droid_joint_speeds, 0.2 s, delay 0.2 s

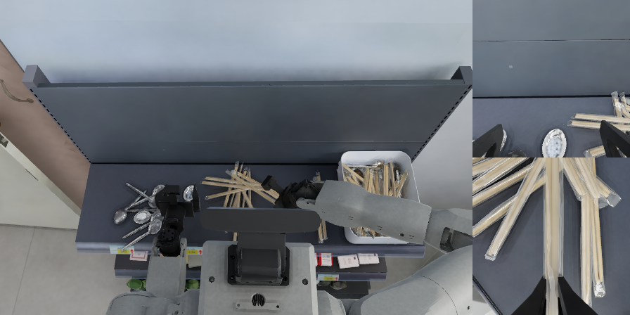R joints -55 -54 91 117 -77 -52 -19, 428 -91 75, 18 29 -94, 82 -58 -2, 9. L joints -30 3 2 -127 5 25 0, 455 232 151, 95 -2 -32, -2 -100 2, 89. Camera -48 19 1330, 46 3 -89, 2 -100 -2

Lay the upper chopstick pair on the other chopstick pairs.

[-0.03, -0.15, 0.22, 0.18, -0.66, 0.52, -0.80, 1.00, 0.00, 0.00, 0.00, 0.00, 0.00, 0.00, 0.00, 0.01]
